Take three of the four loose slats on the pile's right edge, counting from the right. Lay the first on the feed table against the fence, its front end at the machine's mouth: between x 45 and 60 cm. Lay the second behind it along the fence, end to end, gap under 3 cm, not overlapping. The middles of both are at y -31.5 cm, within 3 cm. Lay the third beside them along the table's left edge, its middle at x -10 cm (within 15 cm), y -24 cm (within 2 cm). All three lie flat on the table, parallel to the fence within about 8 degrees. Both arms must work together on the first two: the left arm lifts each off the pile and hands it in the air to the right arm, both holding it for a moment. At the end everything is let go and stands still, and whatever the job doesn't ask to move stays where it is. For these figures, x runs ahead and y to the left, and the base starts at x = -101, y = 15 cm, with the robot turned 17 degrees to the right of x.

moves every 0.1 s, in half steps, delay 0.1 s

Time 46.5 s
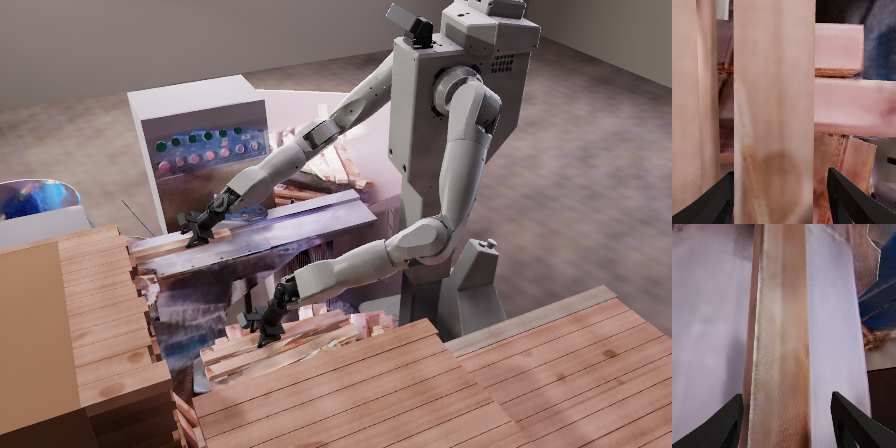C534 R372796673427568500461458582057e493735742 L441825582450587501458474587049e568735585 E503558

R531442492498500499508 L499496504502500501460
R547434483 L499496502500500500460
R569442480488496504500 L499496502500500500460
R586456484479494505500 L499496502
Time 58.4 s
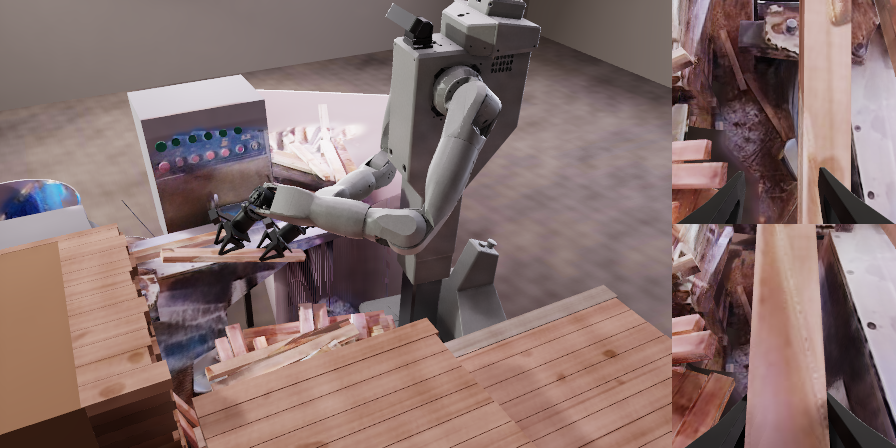C534 R439788644421553470462497592042e551769745 L415766615433573485464485592044e554732591 E503558

R561484628502500477490 L598554380506494494500
R578498626506500483490 L593538376507492498500
R592508622507498486490 L590532368507490498500e600486451
R595512621505498487490 L591536371508490496500e597486460
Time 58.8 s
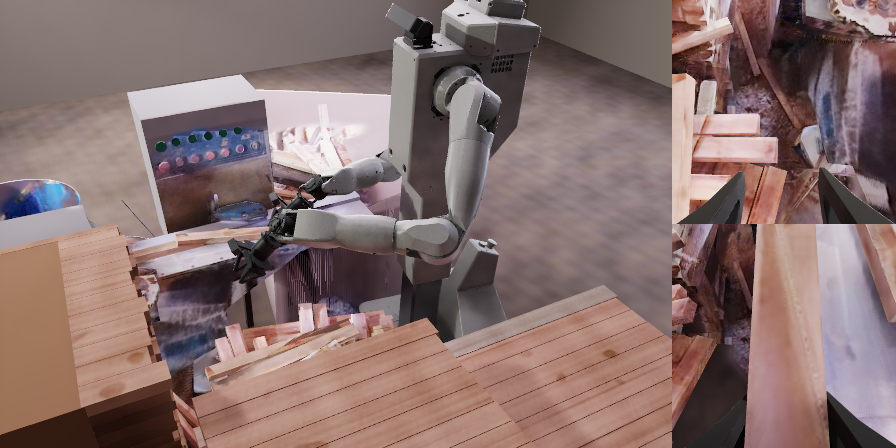C534 R450783667429563470461501592042e561771760 L431774593434574488460479589044e573732580 E503558

R592510624506500489490 L588572389506492494500
R591508626506500489490 L586602408506494494500
R593508625506500489490e580472622 L563628431502496494500
R596508624506500489490e579460630 L545640452500498494500
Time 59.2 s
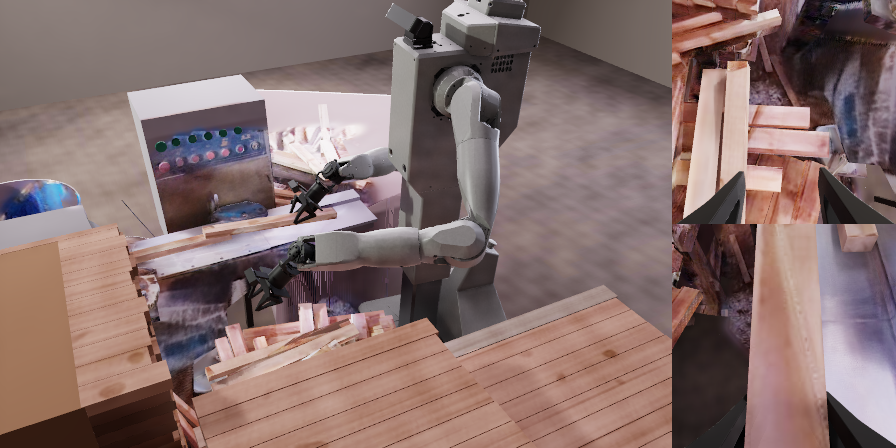C534 R467783689433568470461502592042e578770779 L444784573434574489457474586044e587730574 E503558

R591514624508498490490 L525632479
R586520622508500490490 L513620498e491546543
R574532601505500493490 L507594505e489542543
R570542583e547434612 L509582510
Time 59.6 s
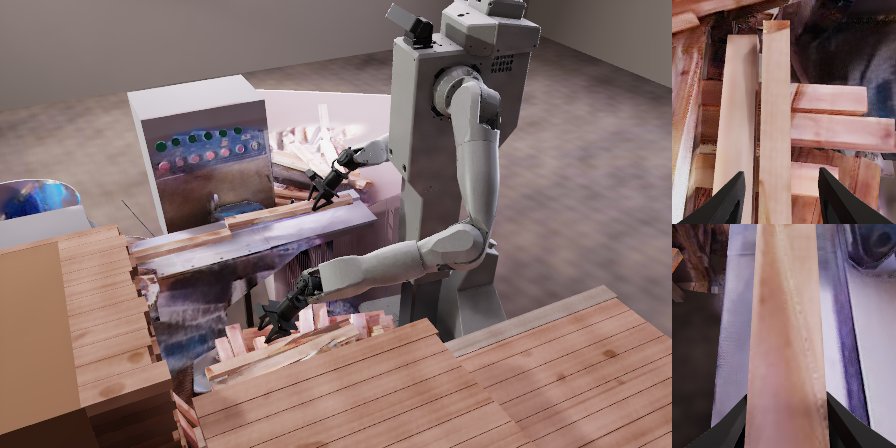C534 R481785710436572472461501592042e590762801 L448807567436576489456475586044e588735578 E503558

R552540561e523444591 L509556503
R532534548505500498490 L507538498
R511514527 L508520496
R507506511 L506510496
